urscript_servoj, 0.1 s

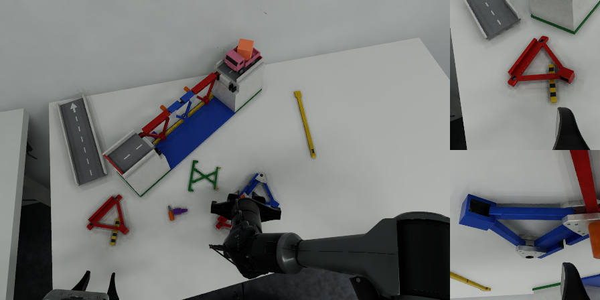R joints 65 112 -60 -58 53 -54, 281 -44 57, 61 -22 -76, 35 94 0, 29. L joints -8 19 -7 0 26 17, 178 270 138, 80 -11 -59, -32 -91 -27, 38. Camera 98 54 740, 41 -11 -90, -26 -97 0
servoj([1.1351, 1.9594, -1.0490, -1.0037, 0.9292, -0.9440]) # right
rq_move(180) # right
servoj([-0.1453, 0.3270, -0.1171, -0.0012, 0.4562, 0.3009]) # left
rq_move(159) # left

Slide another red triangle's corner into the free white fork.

servoj([1.0566, 1.8987, -1.0474, -0.9725, 0.9687, -0.9510]) # right
rq_move(178) # right
servoj([-0.1649, 0.3734, -0.1407, 0.0054, 0.4756, 0.3180]) # left
rq_move(161) # left
